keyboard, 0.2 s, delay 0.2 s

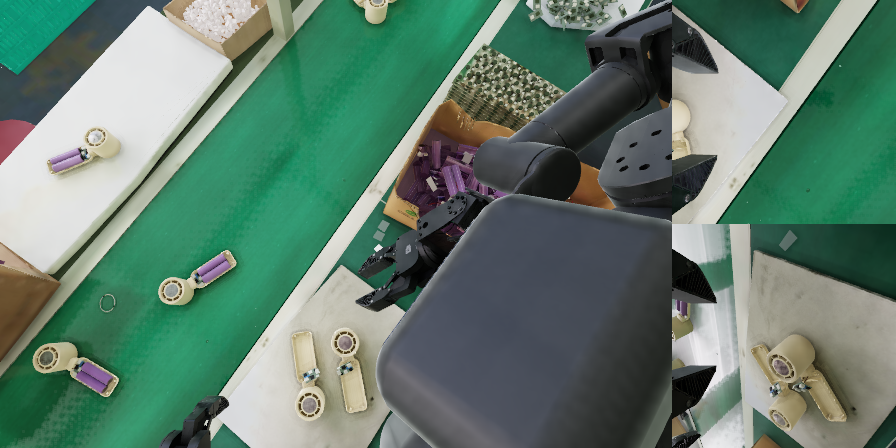R 51 695 53, -61 73 -31, -11 -46 -88, 58. L -194 703 -176, 7 99 8, -1 -8 100, 75. Camera 851, 0 97 25, 100 0 0

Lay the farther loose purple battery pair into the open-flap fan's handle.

R> d14 r18 w43 k4 e5 l7 x1 L> a13 r8 w5 k1 e2 l2
